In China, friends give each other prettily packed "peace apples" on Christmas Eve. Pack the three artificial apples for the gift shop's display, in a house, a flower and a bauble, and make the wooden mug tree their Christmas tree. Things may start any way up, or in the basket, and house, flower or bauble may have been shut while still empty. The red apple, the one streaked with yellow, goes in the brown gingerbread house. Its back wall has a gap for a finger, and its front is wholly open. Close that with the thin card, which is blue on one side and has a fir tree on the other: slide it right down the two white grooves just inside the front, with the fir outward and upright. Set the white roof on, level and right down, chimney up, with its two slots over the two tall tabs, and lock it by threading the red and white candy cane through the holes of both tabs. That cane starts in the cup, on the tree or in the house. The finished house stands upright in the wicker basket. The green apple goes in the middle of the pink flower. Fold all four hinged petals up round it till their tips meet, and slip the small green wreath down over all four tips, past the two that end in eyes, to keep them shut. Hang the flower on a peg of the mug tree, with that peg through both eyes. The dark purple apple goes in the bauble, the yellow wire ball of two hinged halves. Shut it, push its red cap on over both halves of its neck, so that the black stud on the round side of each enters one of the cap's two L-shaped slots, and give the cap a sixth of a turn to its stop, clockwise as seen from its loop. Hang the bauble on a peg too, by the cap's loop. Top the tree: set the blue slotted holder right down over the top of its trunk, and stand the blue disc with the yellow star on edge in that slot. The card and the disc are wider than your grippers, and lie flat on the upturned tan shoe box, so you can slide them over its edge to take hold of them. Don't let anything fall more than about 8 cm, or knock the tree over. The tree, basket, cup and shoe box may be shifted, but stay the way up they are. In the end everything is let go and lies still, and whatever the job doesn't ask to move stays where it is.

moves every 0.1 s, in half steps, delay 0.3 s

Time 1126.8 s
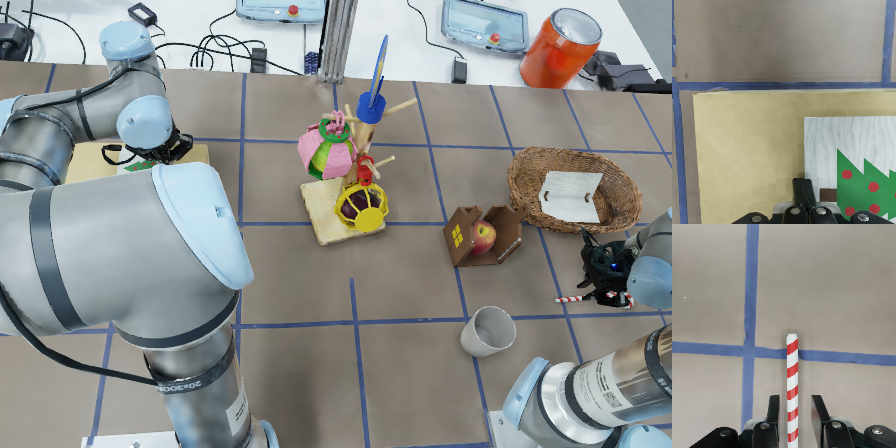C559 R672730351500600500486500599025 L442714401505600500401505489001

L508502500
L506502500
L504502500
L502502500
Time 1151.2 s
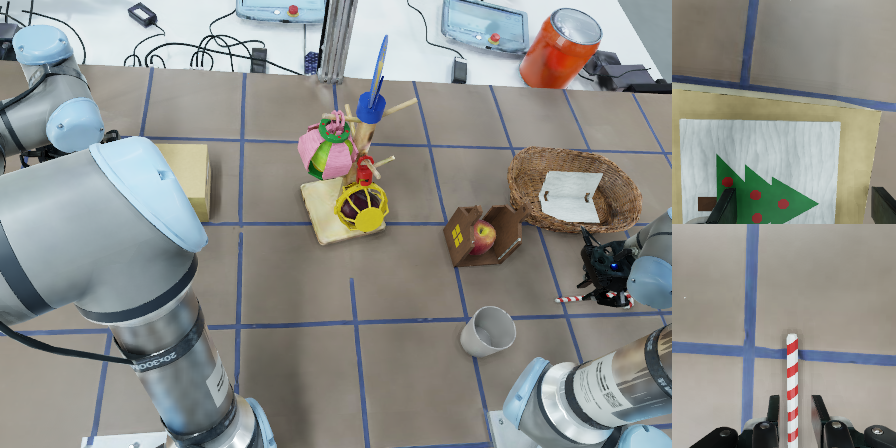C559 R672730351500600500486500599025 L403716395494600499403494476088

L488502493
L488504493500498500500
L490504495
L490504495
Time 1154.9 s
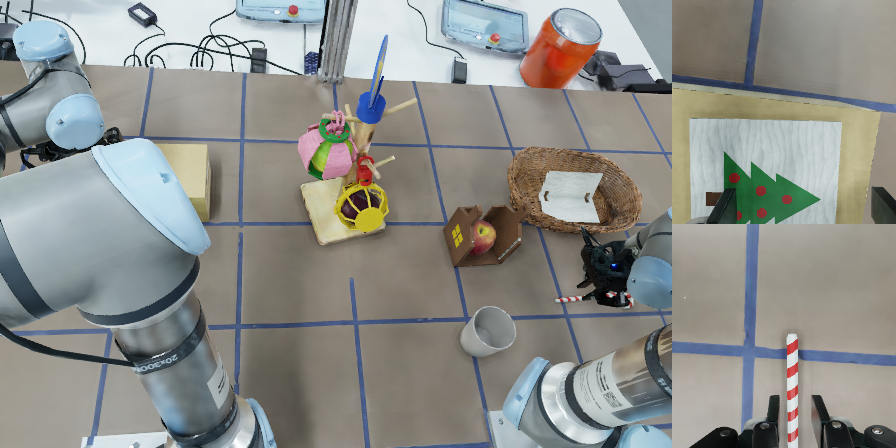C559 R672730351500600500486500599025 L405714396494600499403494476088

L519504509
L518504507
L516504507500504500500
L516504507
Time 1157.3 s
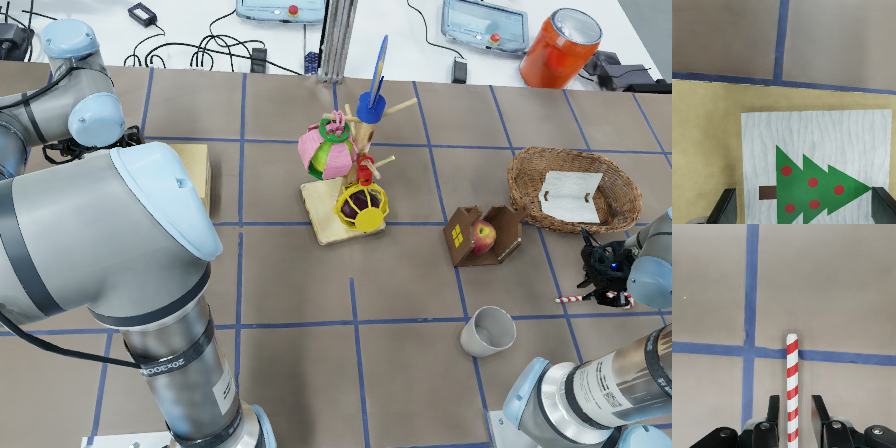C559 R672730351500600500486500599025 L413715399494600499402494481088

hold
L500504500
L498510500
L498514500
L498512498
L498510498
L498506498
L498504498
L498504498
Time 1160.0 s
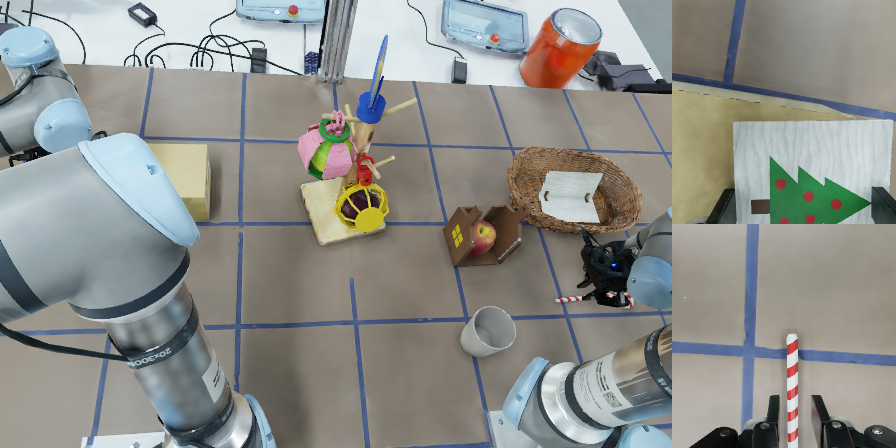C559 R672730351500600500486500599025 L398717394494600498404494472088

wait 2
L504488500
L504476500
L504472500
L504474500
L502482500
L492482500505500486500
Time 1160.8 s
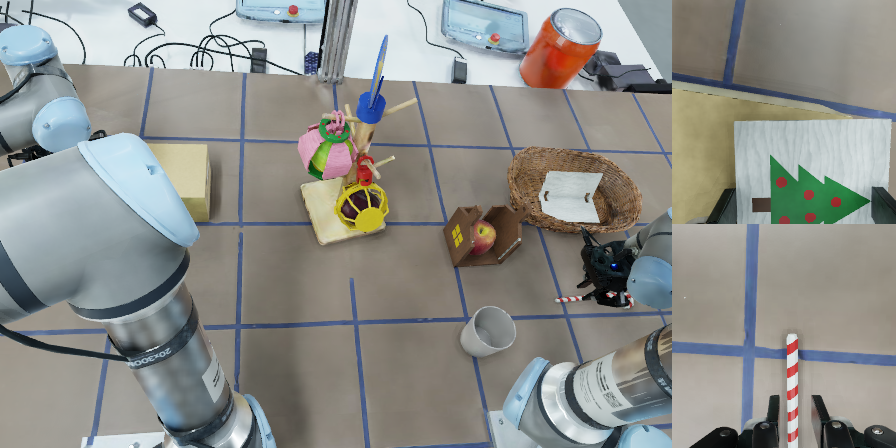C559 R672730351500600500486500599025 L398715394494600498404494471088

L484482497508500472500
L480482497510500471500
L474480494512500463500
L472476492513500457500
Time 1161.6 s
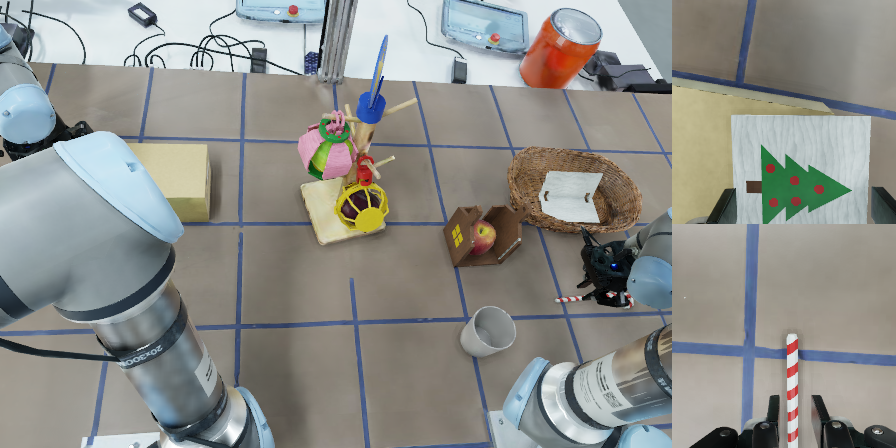C559 R672730351500600500486500599025 L395710393513599503405513472088

L472482492513500457490
L472482494513500457495
L474484494512500461500
L474486494513500457495
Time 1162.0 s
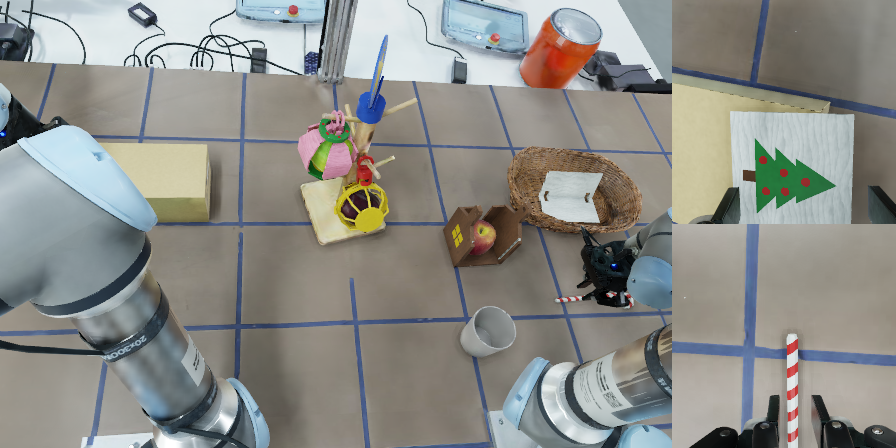C559 R672730351500600500486500599025 L391708392532594509410533473082

L474488494515500455500
L478490495512500459500
L478492495513500457500
L480494495513500457500
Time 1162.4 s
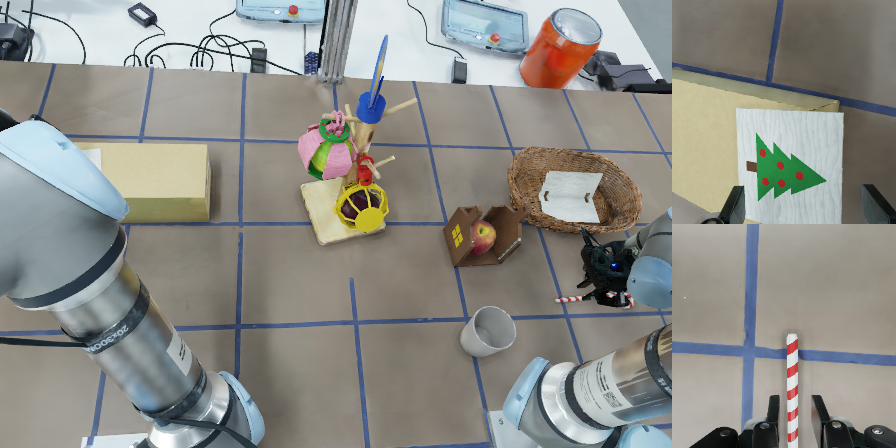C559 R672730351500600500486500599025 L389706391546588513416548475079

L480494495512500459500
L482496495512500459500
L482496495512500461500
L484498495512498463500
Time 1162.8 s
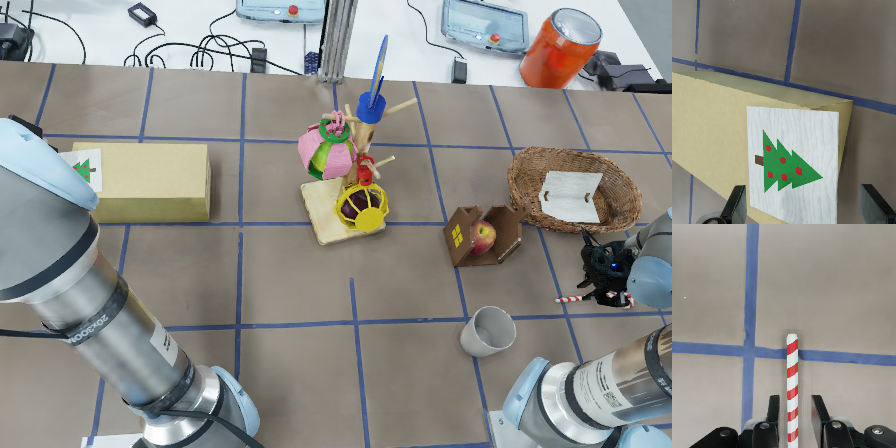C559 R672730351500600500486500599025 L386705391561577517426563478077

L486498497510498469500
L486500497510498469494
L488500497510500469494
L488502497510500469494
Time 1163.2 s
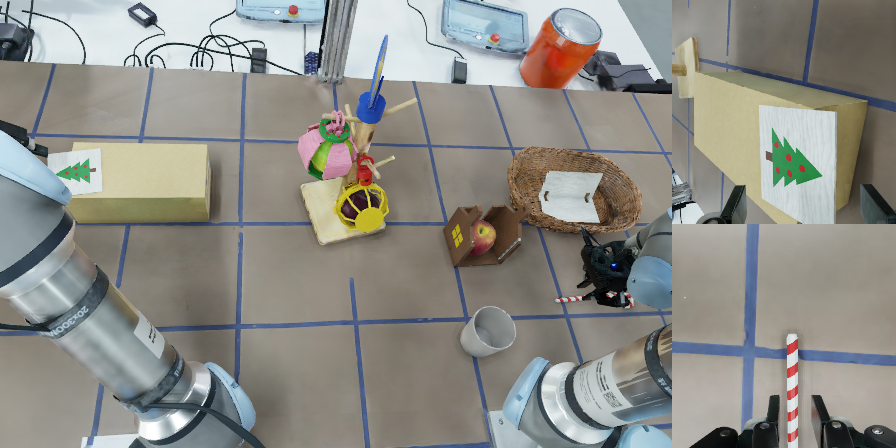C559 R672730351500600500486500599025 L384705390574564521438577482077

L490502497510500469490
L492504498510500469495
L494504500508498470500
L494506500508498470500
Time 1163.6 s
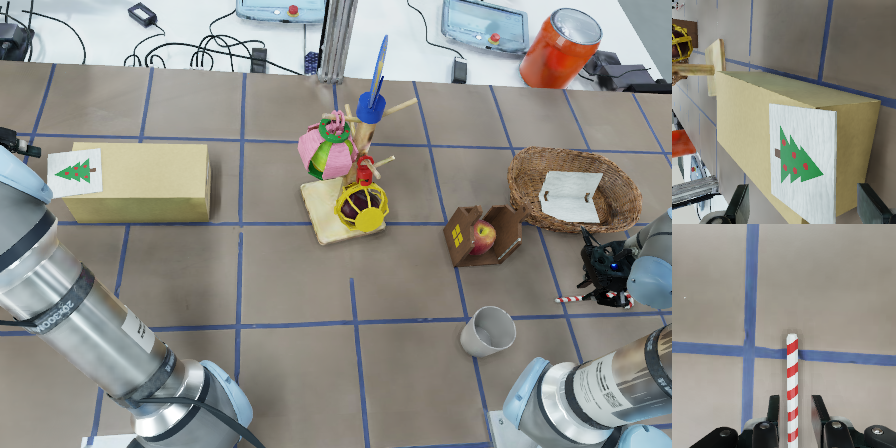C559 R672730351500600500486500599025 L383705390581553523449585485071

L494506500508498470500
L496506500508500474500
L496506500507500476500
L498506500507500476500
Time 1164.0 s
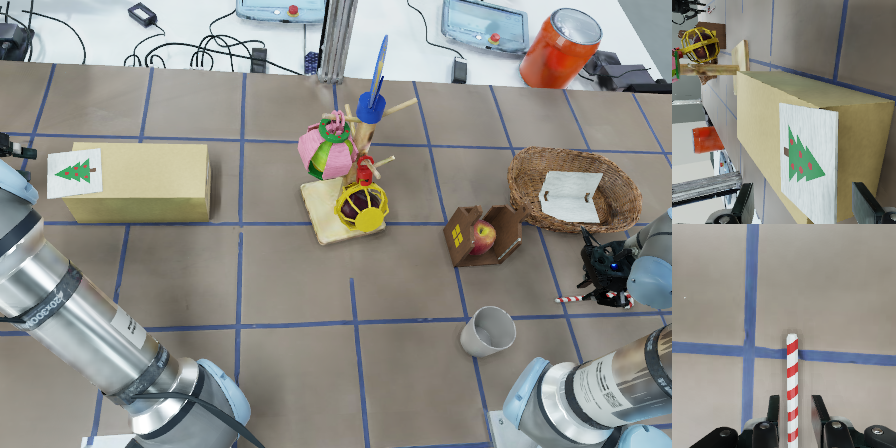C559 R672730351500600500486500599025 L383705390587544525458590487069

L498506500507500476500
L498506500507500476500
L498508500507498476500
L498506500505498478500
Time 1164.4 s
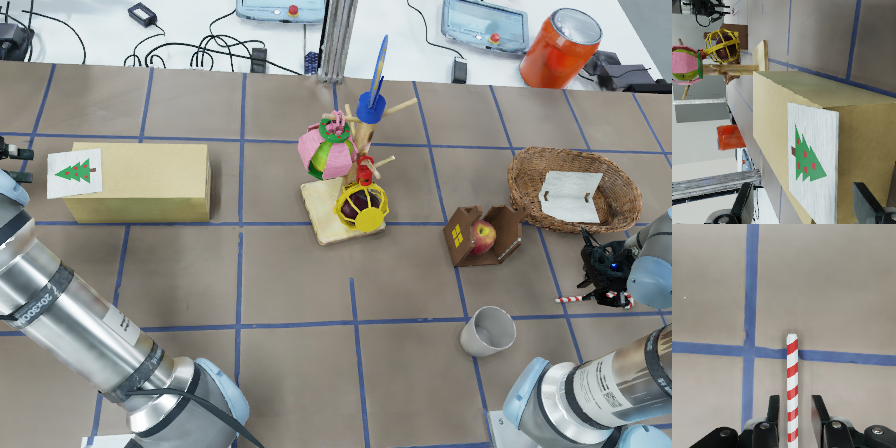C559 R672730351500600500486500599025 L383706390591534526468594490069

L500506500505498484500
L500504500503500490500
hold
hold
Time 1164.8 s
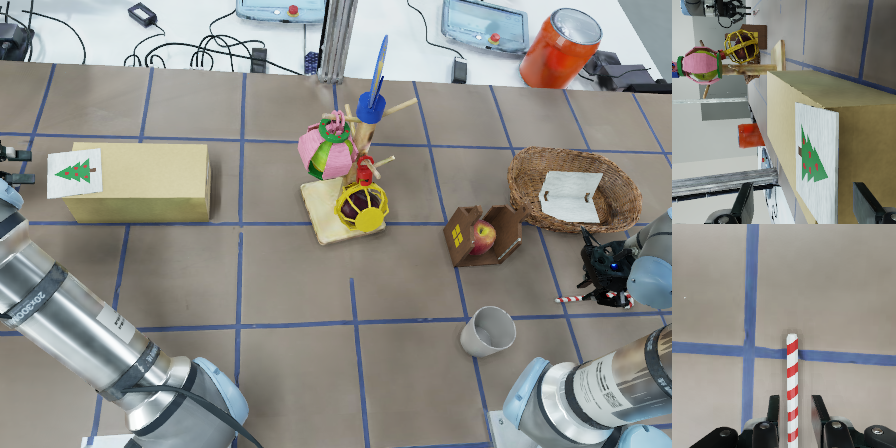C559 R672730351500600500486500599025 L382706390593524527477597493069

hold
hold
hold
hold
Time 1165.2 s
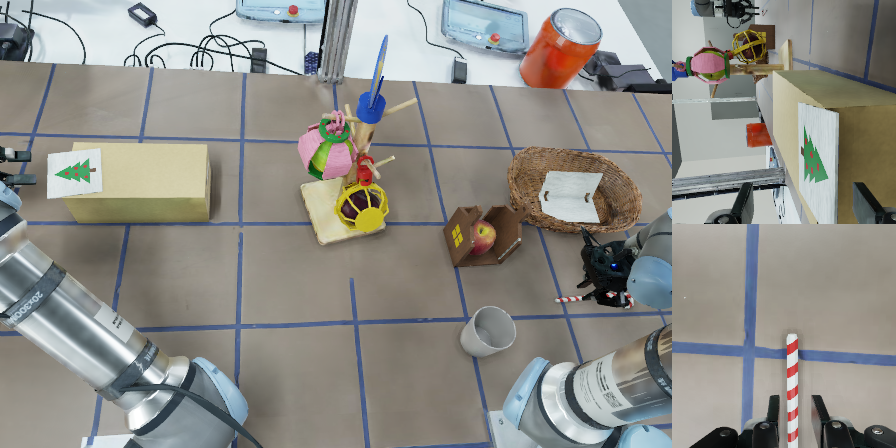C559 R672730351500600500486500599025 L383707390594522527479598494069

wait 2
L510504503
L522506507
L533508510
L541506512
L545506515
L543508515
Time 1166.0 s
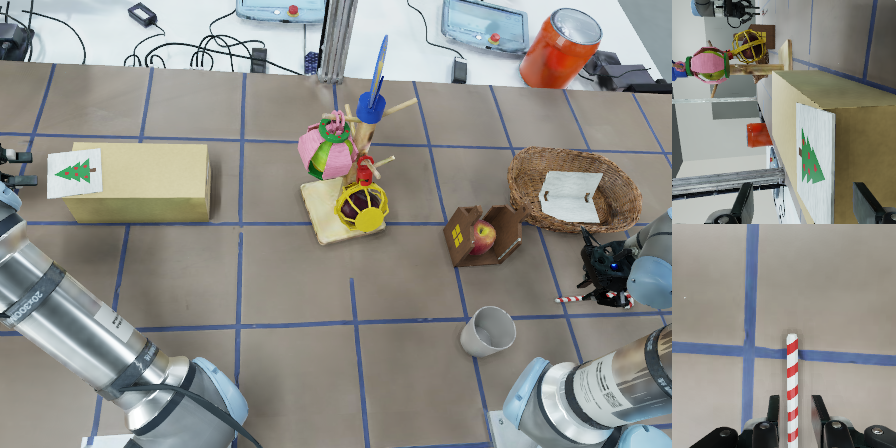C559 R672730351500600500486500599025 L384708390594522527479598493069

L541508512
L537506512
L530504508500500500460
L520500505500500500460
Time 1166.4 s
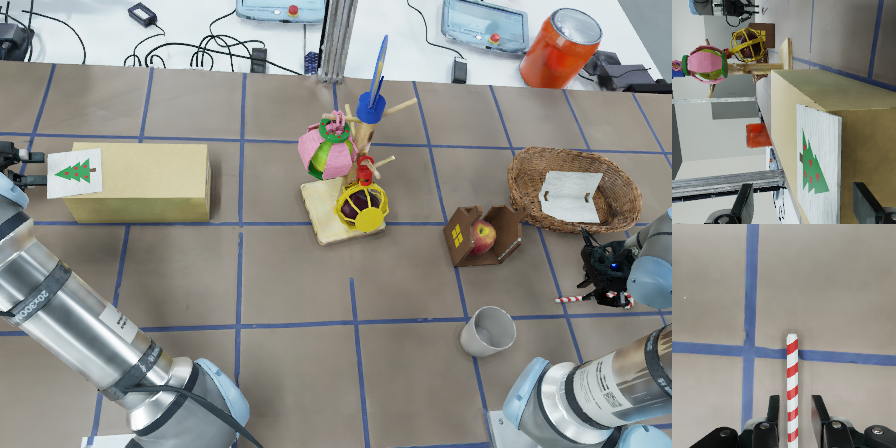C559 R672730351500600500486500599025 L389709392594522527479598493069

L512498505500500500460
L508498502
L504496502500500500460
L504496502500500500460
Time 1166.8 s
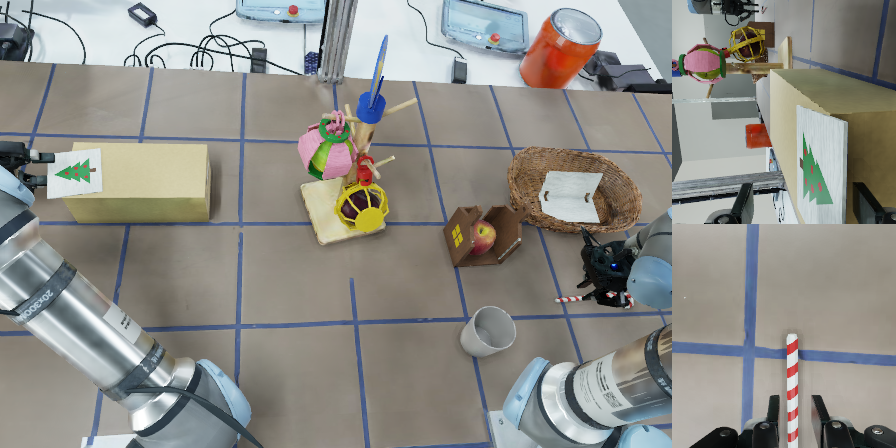C559 R672730351500600500486500599025 L392710392594522527479598493058

L502496502500500500471
L502498500500500500472
L502498500500500500479
L500500500500500500492
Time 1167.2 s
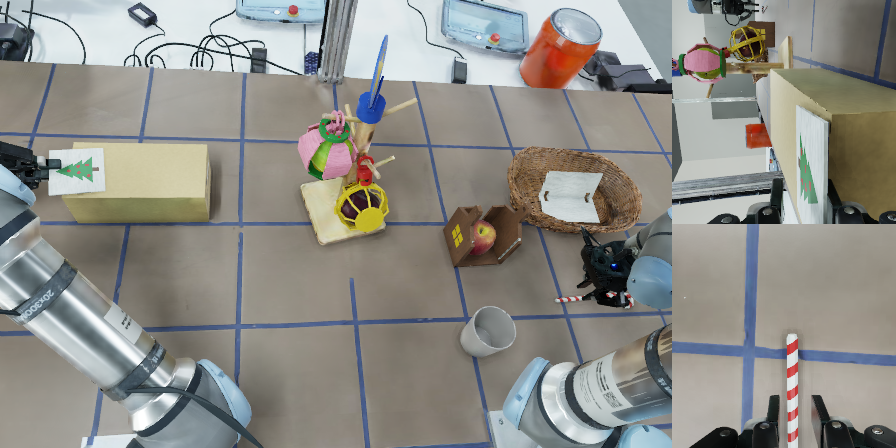C559 R672730351500600500486500599025 L392710392594522527479598493022

hold
hold
hold
hold
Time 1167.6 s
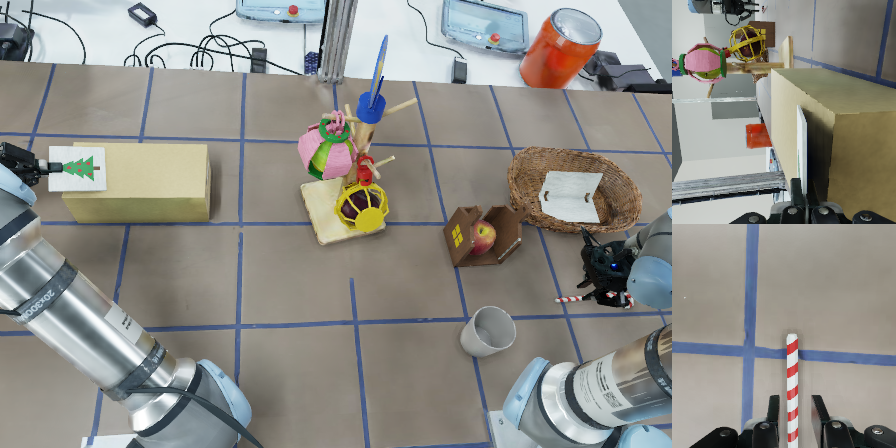C559 R672730351500600500486500599025 L392709392594522527479598493004

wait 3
L496490498
L494478498
L492466496
L488458495
L486452495
L486450495
L488460495
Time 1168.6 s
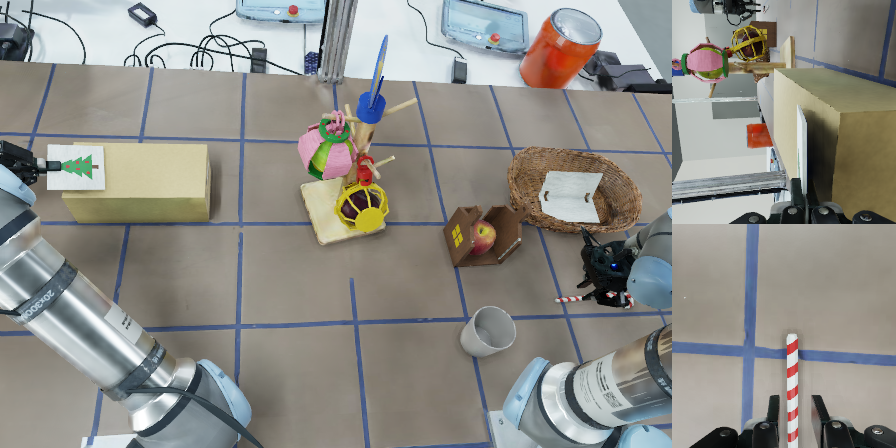C559 R672730351500600500486500599025 L392707392594522527479598493004

L492470498
L496482498
L498490498
L498494498
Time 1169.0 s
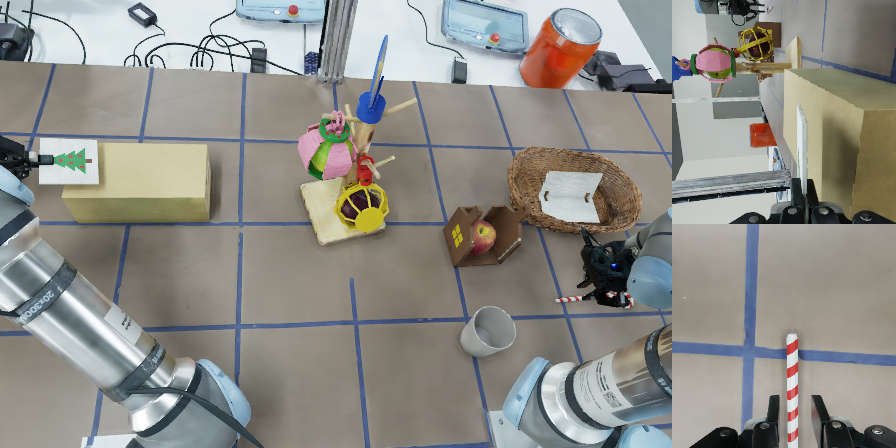C559 R672730351500600500486500599025 L390702392594522527479598493004

L498494498
L500496500
hold
hold
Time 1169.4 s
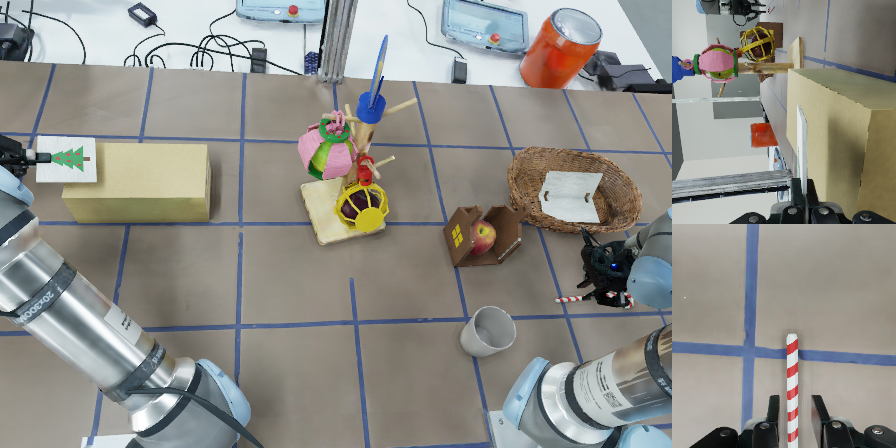C559 R672730351500600500486500599025 L390701392594522527479598493004

hold
hold
hold
L512498503500502502497
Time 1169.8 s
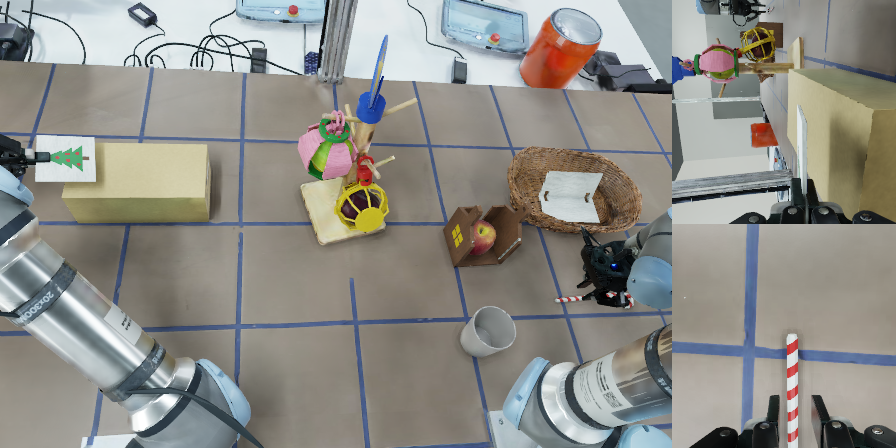C559 R672730351500600500486500599025 L390700392594522527479598493004

L544488507502510506497
L593472512501524512497
L653456513501540520497
L714438509502556528497
L769424498502570536497
L721438493502558530497
L752432475504566536497
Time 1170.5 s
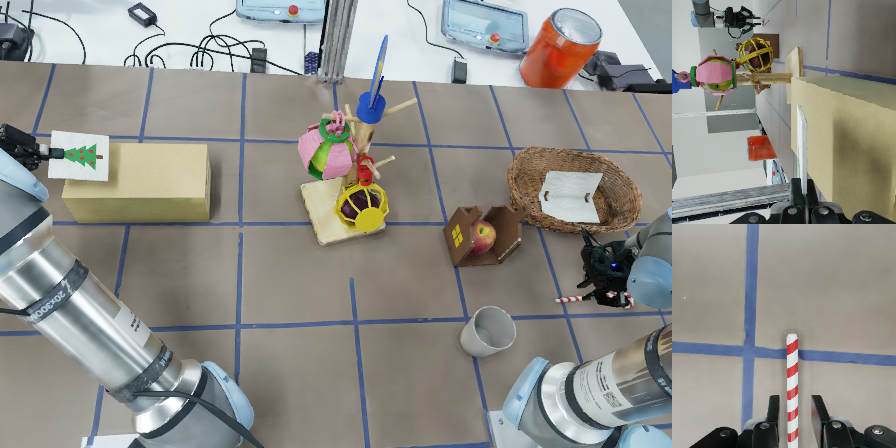C559 R672730351500600500486500599025 L402696393595527517473596497004

L777426452507576543497
L725442455508562535497
L755434431511572543497
L686452443510552531497
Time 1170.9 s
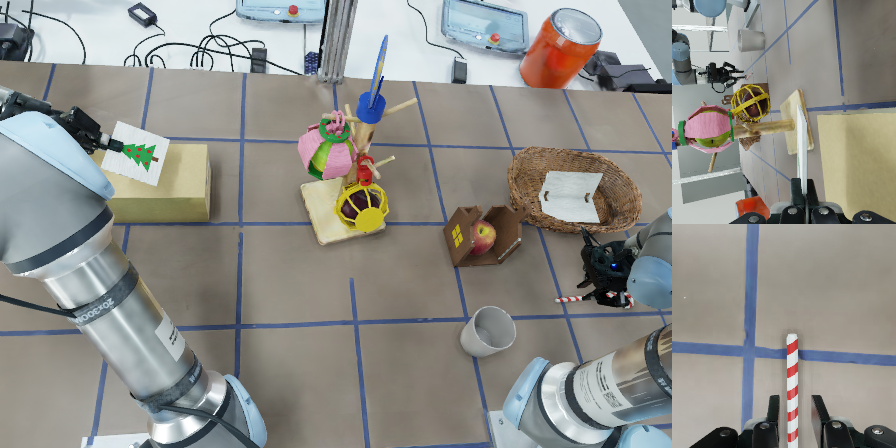C559 R672730351500600500486500599025 L433688392591541491460591507004

L719444415514564539497
L743436386521572547497
L698448402518560539497
L714440372525568546497
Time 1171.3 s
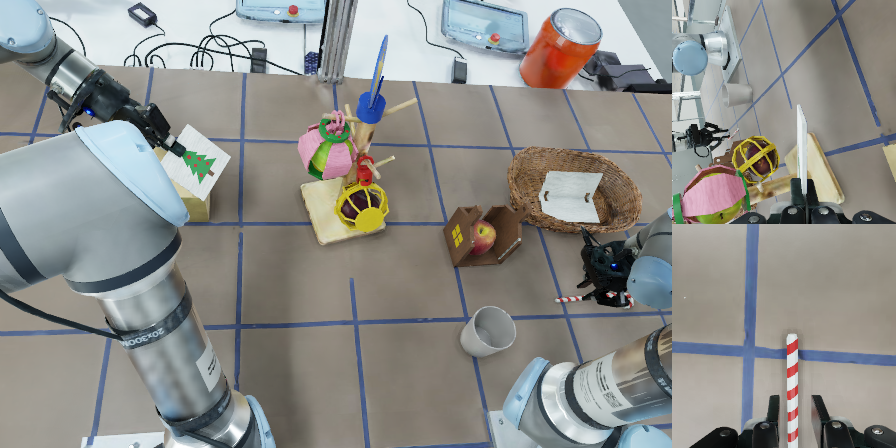C559 R672730351500600500486500599025 L460680385578555470450583524004

L713436350531572548497
L666450376526558540497
L667446358534562542497
L657444345538562540497
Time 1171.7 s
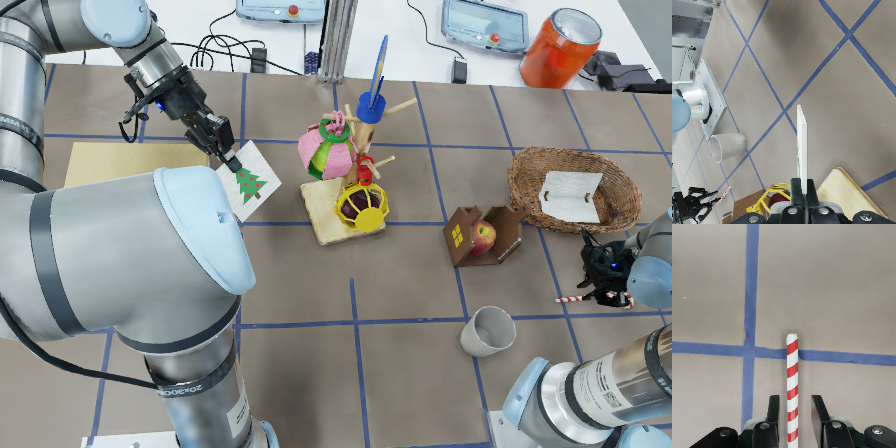C559 R672730351500600500486500599025 L490672369552573456446568549004

L654440331546564541497
L645440326548562539497
L622442335548556533497
L599450354544548527497
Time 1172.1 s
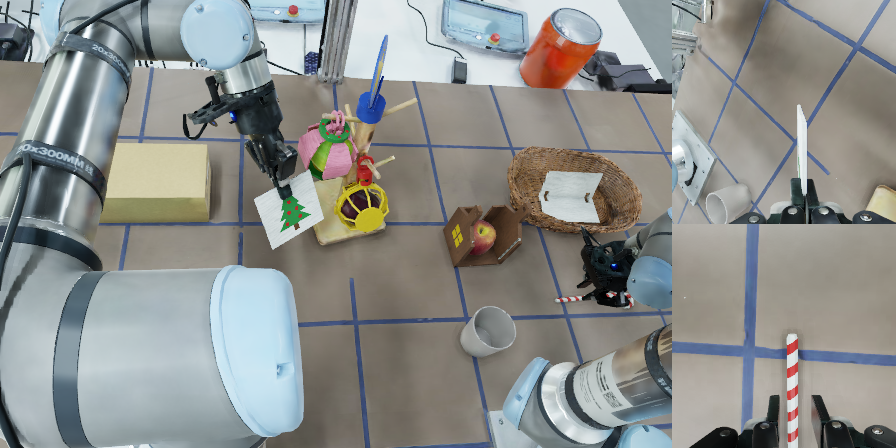C559 R672730351500600500486500599025 L508666354530585457450553569004

L573458380539538520497
L549470413529528514497
L529482444519518509497
L516490467510510505497
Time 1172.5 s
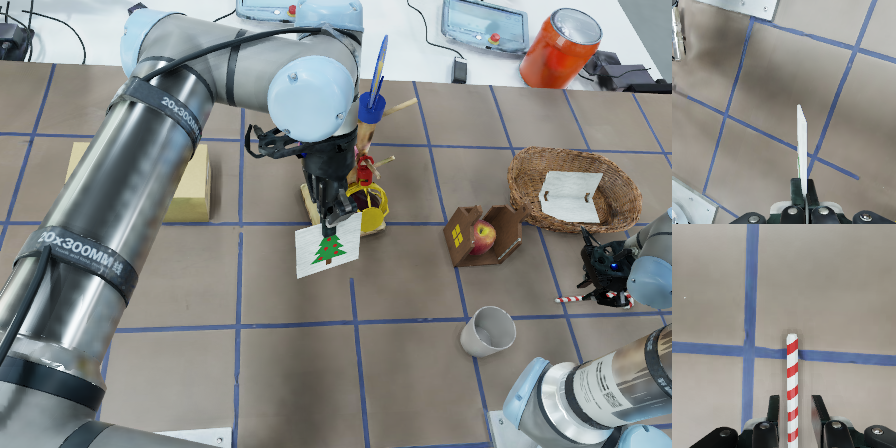C559 R672730351500600500486500599025 L523658333508596472463529588004

L509496483506506502497
L504500492
L502502496
hold
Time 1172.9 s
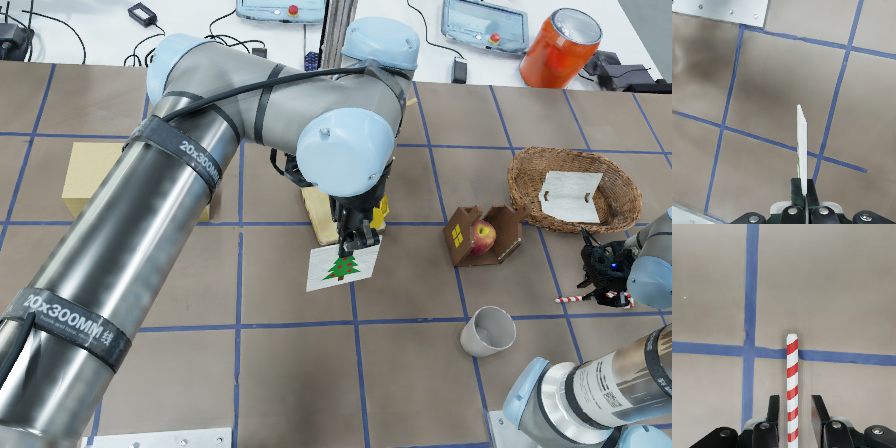C559 R672730351500600500486500599025 L526657328504597477468523592004

L509502511
L534500538502502502497
L573502580506506502497
L625508628510508503497
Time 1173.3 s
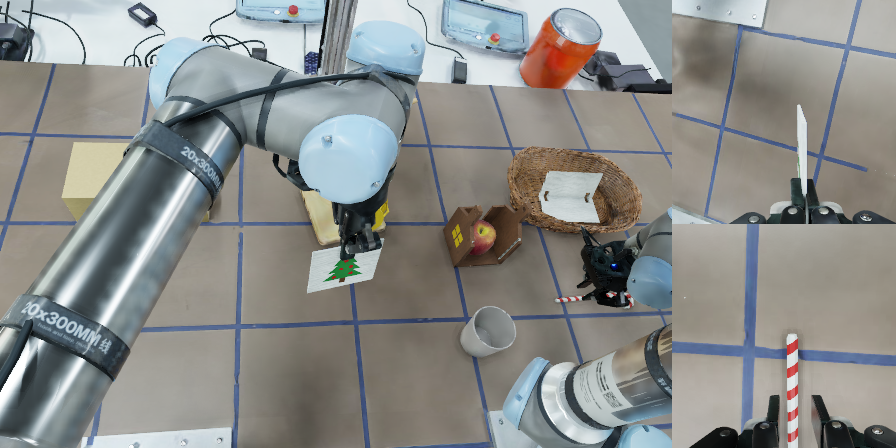C559 R672730351500600500486500599025 L526657328503597478469522592004

L681522665514512503497
L656522638512510503497
L697542650514512503497
L737568650518514501497
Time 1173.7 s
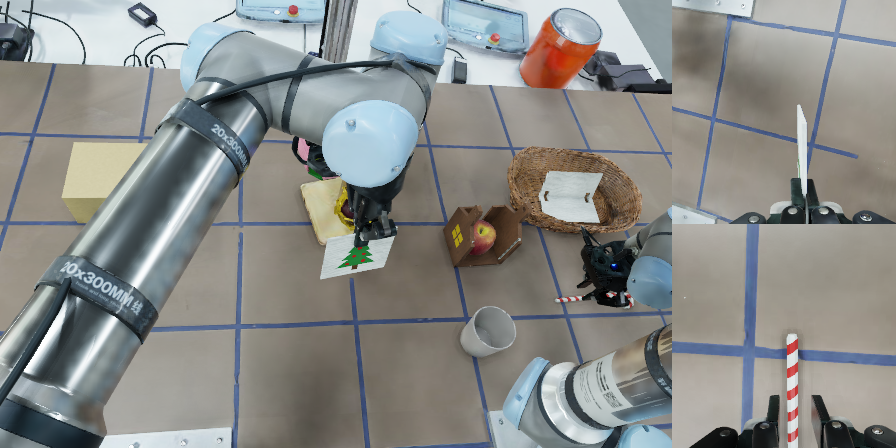C559 R672730351500600500486500599025 L536657338502598481471519594004

L697562618514512501497
L738588614516512499497
L678572579512508501497
L714596575514510499497
